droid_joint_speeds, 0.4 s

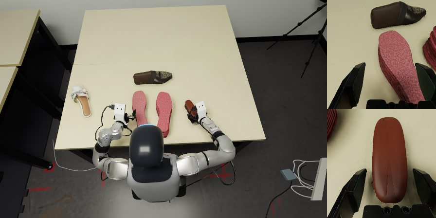R joints -32 -75 45 4 77 9 6, 341 -234 26, 75 28 -61, 34 -94 -1, 65. L joints -33 44 9 -39 -93 70 52, 325 129 144, 88 -22 -42, -24 -97 0, 69. Camera -139 -43 1031, 46 -1 -89, -5 -100 -1

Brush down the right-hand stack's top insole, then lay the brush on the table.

[0.00, 0.00, 0.00, 0.01, 0.01, -0.01, 0.01, 0.15, 0.00, 0.00, 0.00, 0.00, 0.00, 0.00, 0.00, 0.14]
